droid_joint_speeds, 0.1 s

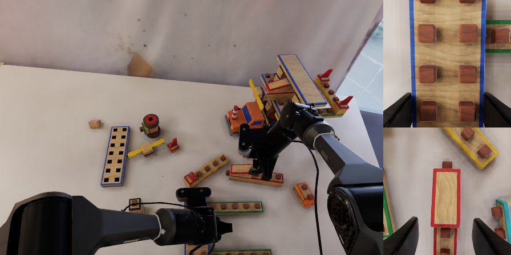R joints 14 117 -86 18 64 -86, 386 -162 91, -1 26 -97, 100 -2 -2, 49. L joints -66 114 -70 18 48 -87, 199 -22 34, 24 5 -97, 16 -99 -1, 63. Camera 2 -36 733, 60 8 -79, 13 -99 0

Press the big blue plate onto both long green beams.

[0.00, 0.00, 0.00, 0.00, 0.00, 0.00, 0.50, 0.00, 0.00, 0.00, 0.00, 0.00, 0.00, 0.71]
